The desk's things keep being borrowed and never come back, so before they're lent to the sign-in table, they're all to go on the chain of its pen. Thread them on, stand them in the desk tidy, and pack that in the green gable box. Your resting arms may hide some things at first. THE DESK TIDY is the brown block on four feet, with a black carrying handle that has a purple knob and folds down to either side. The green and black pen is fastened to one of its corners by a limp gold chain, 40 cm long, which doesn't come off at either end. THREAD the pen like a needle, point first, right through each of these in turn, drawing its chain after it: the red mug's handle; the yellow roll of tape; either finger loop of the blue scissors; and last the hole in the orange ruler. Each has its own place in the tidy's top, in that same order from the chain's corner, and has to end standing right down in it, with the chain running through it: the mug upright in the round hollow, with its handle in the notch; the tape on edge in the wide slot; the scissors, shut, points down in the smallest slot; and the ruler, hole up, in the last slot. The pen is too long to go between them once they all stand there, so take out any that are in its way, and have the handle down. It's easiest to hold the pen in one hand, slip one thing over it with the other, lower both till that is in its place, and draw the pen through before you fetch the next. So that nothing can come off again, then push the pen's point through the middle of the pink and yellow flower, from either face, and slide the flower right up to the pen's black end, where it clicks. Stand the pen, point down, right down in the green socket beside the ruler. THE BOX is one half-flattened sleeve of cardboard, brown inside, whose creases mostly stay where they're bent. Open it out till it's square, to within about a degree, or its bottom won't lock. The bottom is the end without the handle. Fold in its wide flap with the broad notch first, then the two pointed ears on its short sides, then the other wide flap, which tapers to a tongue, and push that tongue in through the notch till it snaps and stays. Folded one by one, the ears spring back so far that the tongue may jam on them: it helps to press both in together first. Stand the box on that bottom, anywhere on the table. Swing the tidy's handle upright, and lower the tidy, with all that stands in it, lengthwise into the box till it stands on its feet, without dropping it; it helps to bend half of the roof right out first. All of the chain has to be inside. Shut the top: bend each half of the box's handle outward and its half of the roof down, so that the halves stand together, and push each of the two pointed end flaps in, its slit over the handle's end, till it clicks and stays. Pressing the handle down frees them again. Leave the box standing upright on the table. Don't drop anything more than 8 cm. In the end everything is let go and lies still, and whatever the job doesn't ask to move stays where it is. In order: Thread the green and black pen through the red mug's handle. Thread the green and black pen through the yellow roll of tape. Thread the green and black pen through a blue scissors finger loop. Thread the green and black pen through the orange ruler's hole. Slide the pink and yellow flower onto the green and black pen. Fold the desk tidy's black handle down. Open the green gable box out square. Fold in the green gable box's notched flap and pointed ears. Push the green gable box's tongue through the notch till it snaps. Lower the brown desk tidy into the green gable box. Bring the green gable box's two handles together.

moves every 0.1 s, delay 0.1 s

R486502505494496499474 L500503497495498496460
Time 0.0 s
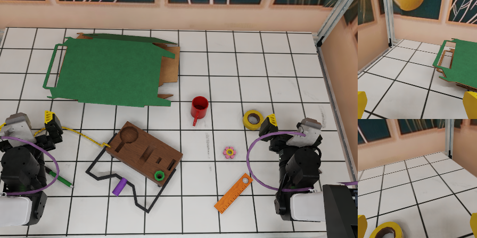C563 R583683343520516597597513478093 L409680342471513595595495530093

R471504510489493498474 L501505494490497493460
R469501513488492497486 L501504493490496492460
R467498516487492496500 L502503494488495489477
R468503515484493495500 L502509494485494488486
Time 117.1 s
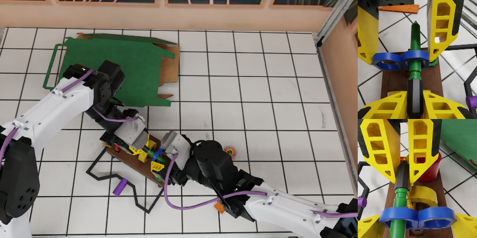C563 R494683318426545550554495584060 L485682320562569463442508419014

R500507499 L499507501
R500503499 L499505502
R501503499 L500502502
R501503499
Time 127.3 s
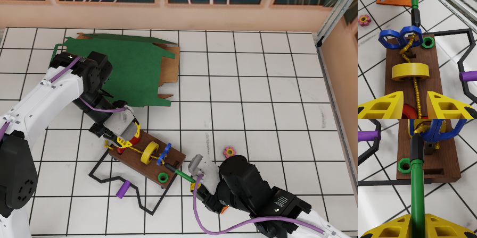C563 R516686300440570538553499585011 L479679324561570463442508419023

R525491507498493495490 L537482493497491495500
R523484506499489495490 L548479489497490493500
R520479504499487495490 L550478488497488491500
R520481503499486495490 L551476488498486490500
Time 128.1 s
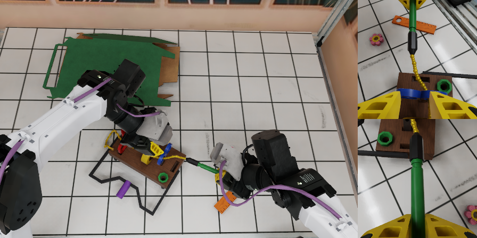C563 R531684305444578529544498590010 L498677319568566468455503411028

R521484504497487495490 L545481492500490488500
R520487500496486496490 L538480496501490488500
R518489498496487496490 L531479500502491489500
R514490496496488497490 L526479501503493490500
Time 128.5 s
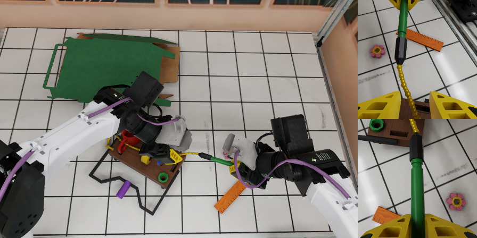C563 R540680309447582523537497593011 L510679315572563472465498406028

R507491495497490498490 L519478500504495491500
R502493495497493500490 L515481500504496491500
R498494494497495501490 L513484499504497492500
R497494496497497501490 L513485498505497492500
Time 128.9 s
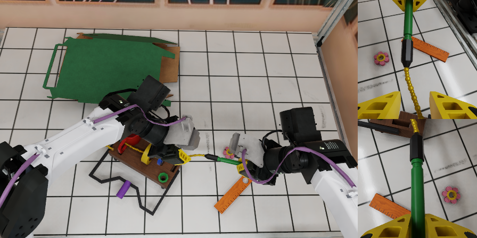C563 R544679309449584519530496595011 L515679315575560474470497405028

R497493497498498502490 L514485497505498492500
R497493498498499502490 L514486497505498493500
R497494499 L514485499506497493500
R498497499 L512485500506497493500
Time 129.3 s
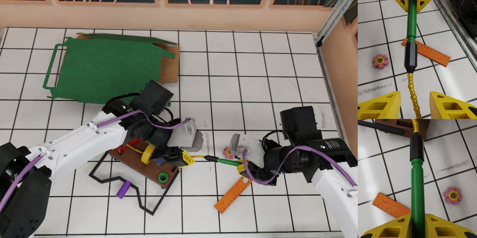C563 R543678308448583518528497596011 L517680315577559475472497404028

L509485500506498494500
L507483501506499494500
L506482501506499494500
L506482501506500494500
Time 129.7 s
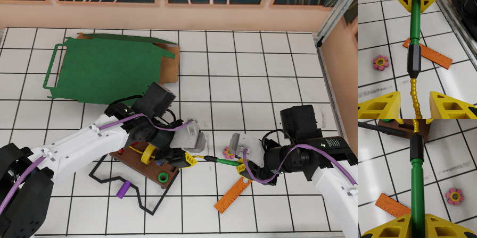C563 R543677308447583516528499596011 L519681314577559476473497404028

L506482501506500494500
L505483500506500494500
L504486500505500495500
L502492501503500497500
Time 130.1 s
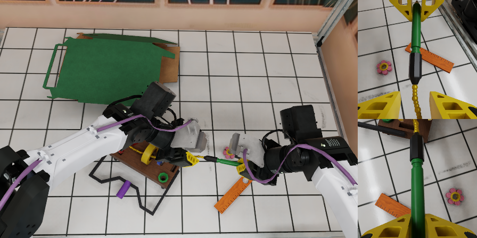C563 R543677308447583516528499596011 L520678314579557478473500404028

L501499502
L500503501
L499503500
L499503500
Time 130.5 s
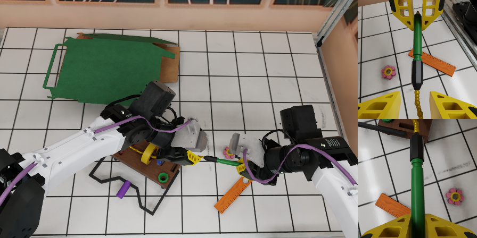C563 R543677308447583516528499596011 L520676315581555480473504404028

L499503500
L499503500
L499503500
L499503500
L499503500
L499503500
L506507498
L511510496498501500500
L512511496
L513513496
L513514498
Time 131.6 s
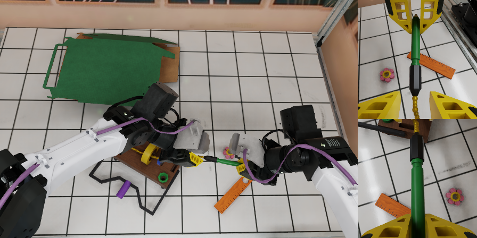C563 R543677308447583516528499596011 L522676313581555479473504404028

L513514499
L510513500
L510512500
L510512501
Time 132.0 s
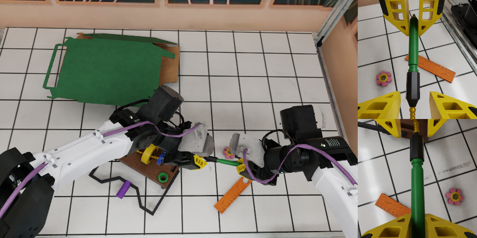C563 R543677308447583516528499596011 L524678312581555478472503404028

L511513500
L511514500
L509512500
L507509501
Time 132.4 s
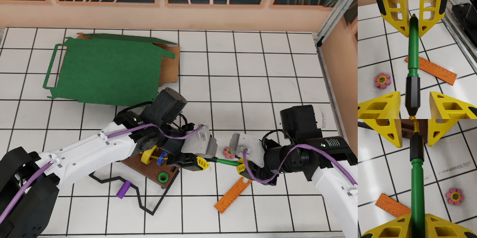C563 R543677308447583516528499596011 L526679312581555478472503404028

L505508502
L505508502
L504508501
L504508501
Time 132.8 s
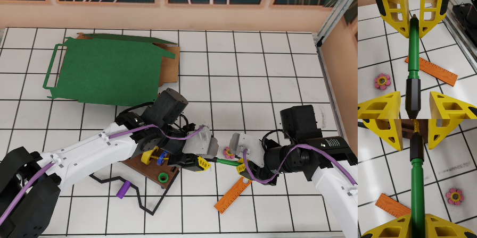C563 R543677308447583516528499596011 L527680312581555478472503404028

L504507501
L503504501
L502501501
L501498501
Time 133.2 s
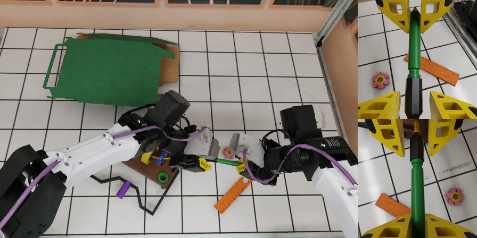C563 R543677308447583516528499596011 L528682312580555478472502404028

L501497501
L501498501
L500498501
L500498501
L501498501
L501498501
L500498501
L500498501
L501498501500500499473
L501498500500500499473
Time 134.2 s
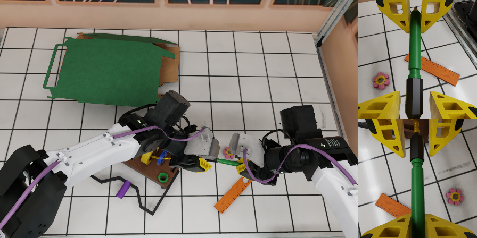C563 R543677308447583516528499596011 L528682312580555478472502404021

L500498500500500499487
L500498500500500499488
L500498500500500499488
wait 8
R500500500500500500518
R500500500500500500518
R500500500500500500514
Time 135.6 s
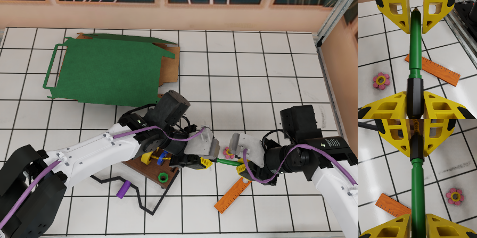C563 R543677307447583516528499596020 L528682312581555479473503404014

L498501498
L498502497
L498502497
R508488497499501499500 L498502498
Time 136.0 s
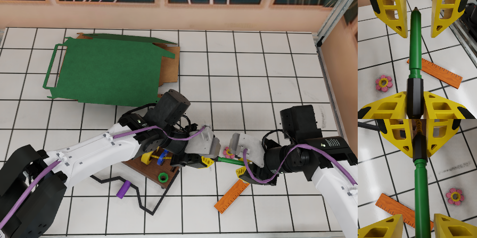C563 R543677307447583516528499596027 L529681313582554479473503404014

R516477495498503499500 L497503498
R516481495494509498500 L490494494
R511494492490513497500 L483486489500502502490
R505507488486516497500 L477478485500502502490
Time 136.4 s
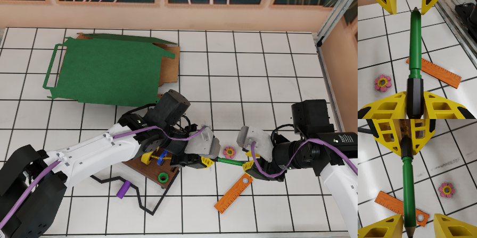C563 R546672309448584519534500594027 L528682312581554478473502404014

R505511490484520496500 L474468484502503501490
R504513492483522495500 L473463487503503500490
R504515492482523495500 L472462489504504500490
R504517492482524495500 L470468490503504502490
